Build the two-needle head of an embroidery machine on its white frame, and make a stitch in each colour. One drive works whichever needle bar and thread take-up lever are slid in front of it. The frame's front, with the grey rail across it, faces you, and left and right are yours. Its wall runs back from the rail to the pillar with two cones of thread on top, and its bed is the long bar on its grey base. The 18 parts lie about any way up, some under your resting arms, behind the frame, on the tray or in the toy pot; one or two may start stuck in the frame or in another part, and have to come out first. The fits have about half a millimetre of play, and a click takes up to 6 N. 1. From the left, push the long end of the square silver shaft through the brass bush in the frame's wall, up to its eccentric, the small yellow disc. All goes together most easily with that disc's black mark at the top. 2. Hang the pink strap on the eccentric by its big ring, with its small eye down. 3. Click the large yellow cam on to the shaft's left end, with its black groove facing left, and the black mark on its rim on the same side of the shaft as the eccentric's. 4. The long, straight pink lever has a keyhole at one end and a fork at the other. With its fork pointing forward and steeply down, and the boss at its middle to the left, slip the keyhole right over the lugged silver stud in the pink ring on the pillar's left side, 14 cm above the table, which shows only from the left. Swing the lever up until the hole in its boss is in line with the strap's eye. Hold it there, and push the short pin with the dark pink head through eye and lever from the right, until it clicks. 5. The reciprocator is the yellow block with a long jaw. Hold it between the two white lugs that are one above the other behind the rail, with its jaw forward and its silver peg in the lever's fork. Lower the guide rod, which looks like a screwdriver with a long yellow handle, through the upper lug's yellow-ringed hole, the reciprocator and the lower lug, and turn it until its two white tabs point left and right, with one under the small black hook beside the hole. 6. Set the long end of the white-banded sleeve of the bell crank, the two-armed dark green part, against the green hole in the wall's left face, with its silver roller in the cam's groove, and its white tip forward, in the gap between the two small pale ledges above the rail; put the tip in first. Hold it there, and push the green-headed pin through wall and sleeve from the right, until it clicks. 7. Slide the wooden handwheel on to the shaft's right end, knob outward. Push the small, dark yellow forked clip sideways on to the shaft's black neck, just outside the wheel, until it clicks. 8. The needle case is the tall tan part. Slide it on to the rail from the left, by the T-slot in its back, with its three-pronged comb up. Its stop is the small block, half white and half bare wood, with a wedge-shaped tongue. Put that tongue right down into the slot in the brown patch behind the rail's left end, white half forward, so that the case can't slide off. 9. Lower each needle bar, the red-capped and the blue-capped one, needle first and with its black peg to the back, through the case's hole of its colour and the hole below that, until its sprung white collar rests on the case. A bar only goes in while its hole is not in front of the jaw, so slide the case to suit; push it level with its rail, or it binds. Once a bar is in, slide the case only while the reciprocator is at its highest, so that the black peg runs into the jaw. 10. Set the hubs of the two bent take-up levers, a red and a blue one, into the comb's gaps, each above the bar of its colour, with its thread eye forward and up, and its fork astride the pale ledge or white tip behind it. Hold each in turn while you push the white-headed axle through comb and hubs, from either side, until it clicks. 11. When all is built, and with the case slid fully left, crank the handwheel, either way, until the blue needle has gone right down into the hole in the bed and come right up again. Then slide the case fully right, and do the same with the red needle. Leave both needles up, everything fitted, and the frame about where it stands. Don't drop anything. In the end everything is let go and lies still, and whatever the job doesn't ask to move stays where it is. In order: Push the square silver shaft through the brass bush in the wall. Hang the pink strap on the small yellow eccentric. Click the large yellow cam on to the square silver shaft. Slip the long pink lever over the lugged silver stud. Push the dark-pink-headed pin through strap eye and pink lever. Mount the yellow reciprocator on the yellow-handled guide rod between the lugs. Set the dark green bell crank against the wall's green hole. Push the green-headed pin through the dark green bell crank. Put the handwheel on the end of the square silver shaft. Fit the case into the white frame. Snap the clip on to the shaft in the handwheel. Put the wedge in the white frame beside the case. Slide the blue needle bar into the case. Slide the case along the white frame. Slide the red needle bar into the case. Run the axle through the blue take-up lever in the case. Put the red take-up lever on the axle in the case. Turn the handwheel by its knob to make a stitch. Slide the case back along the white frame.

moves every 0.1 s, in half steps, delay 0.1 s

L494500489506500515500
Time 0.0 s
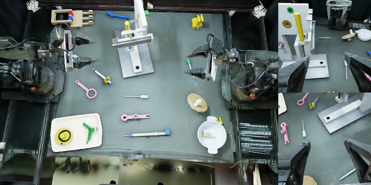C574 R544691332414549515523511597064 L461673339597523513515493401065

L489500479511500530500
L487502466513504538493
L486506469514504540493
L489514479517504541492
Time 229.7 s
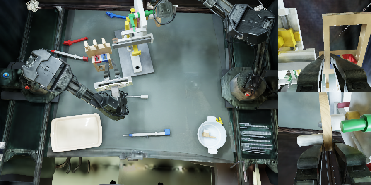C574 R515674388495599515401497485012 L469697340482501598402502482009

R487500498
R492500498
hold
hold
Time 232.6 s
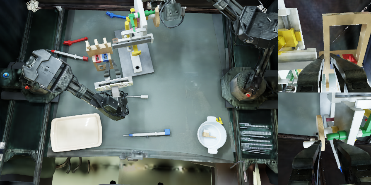C574 R516662371485599506404487476022 L469697340483500598402500483009

R518518423484490504500
R519532424482492500500
R518536432483492498500
R519542433483494493504
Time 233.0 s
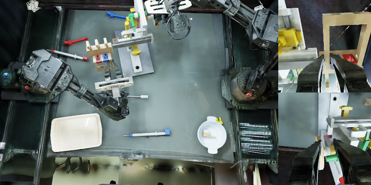C574 R518667358485599495406484471022 L470697340483501599401500483009

R523548433482496491500
R524550438482496491500
R526550439482498491500
R529550439483498489500
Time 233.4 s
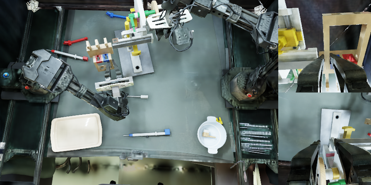C574 R521676348490598485406486469025 L470697340483501599401500483009

R530550437483498489500
R534550437483498489500
R539550436483498489500
R538550439483498489500
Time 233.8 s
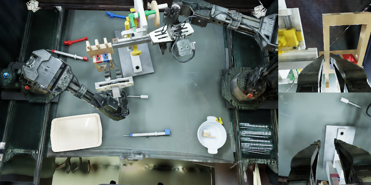C574 R527685337498597475406490468025 L470697340483501599401500483009

R542548439482500487500
R544548438482502487500
R547546439484502486500
R550546440484502486505
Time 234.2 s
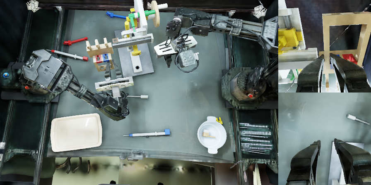C574 R532693329504594467405493468025 L470697340483501599401500483009

R552544441484502486505
R552542441484502486500
R556542443484502483500
R560542443486504482500
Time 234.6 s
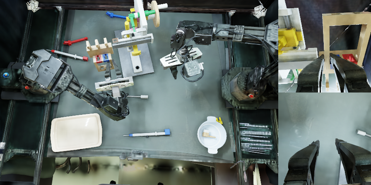C574 R542701318513590458405499469030 L470697340483501599401500483009

R561540445486504482500
R563538444486504482500
R566536445486504482500
R567536447486504482500
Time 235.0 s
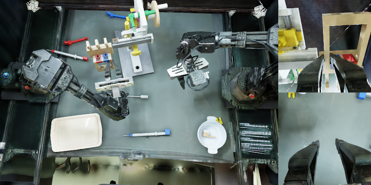C574 R552708309520585452405505470030 L470697340483501599401500483009

R570534449486506482500
R573534450488506481500
R571532451488506481500
R574532452489506479500
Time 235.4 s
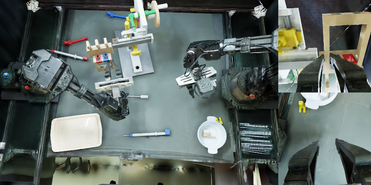C574 R561712302525580446405511471030 L470697340483501599401500483009

R578530454489506479500
R573526459490506481500
R554518469493506486500
R548514475495506487500
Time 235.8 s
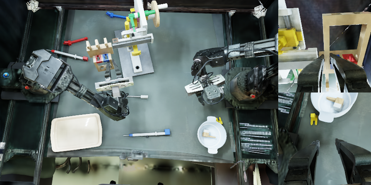C574 R573717295532574441406518472030 L470697340483501599401500483009

R547514477495504487500
R546514480495504487500
R538512482496504488500
R535508484496504488500
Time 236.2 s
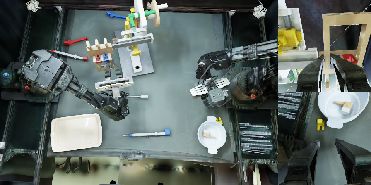C574 R579719293534572439406522474030 L470697340483501599401500483009

R531508486497504490500
R529508487497504490500
R527508488497502490500
R527506488497502490500
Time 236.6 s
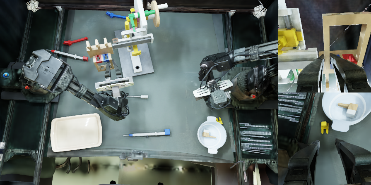C574 R582720291535571439406524474030 L470697340483501599401500483009

R526506489497502490500
R520506491496502493500
R517504493496502493500
R515504494499502494500
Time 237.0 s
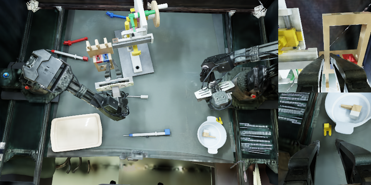C574 R583720290536570438407526475030 L470697340483501599401500483009

R513504495499502494500
R513504495497502495500
R513504495497502495500
R510502497
R506502499
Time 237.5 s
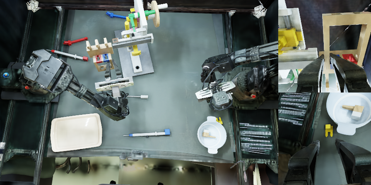C574 R585720290537569437407527475030 L470697340483501599401500483009

hold
hold
hold
hold
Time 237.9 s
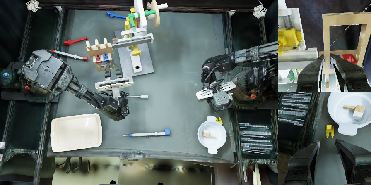C574 R585720289537568437407528475030 L470697340483501599401500483009

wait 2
L503500501
L505500502
L507500501
L508502502
L511500503
L512502505
L514500504
